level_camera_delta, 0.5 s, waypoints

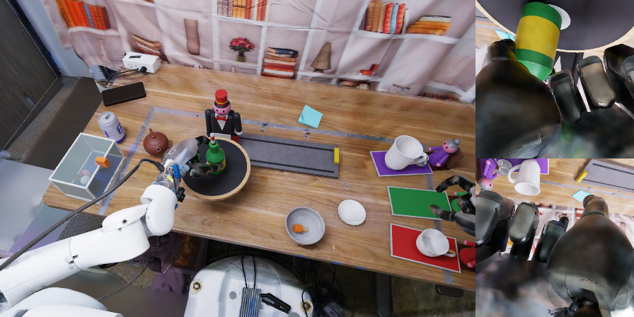R 454 614 290, -56 63 53, -49 26 -83, 34, tips 42 -145 239, 44 -188 238, 36 -145 142, 59 -145 137, 72 -151 118. L -64 700 458, 60 75 28, -41 -1 91, 49, tips -47 145 226, -48 208 224, -21 160 127, 2 159 126, 18 171 111. Camera 884, 0 84 55, 100 0 0

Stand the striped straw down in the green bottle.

R500500500500500500502t500500500i500500500 L501502500500500500537t500500500i500501500
